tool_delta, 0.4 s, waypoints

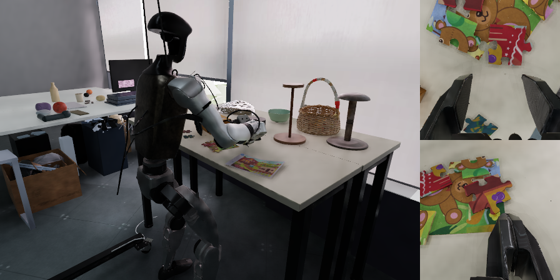R 124 376 1054, -32 55 77, 93 0 38, 0. L -26 347 1109, 22 97 -10, -53 3 -85, 53. Camera 400, 0 33 94, 100 0 0

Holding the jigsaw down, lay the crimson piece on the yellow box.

R505501500499499497500 L509510519498492503499
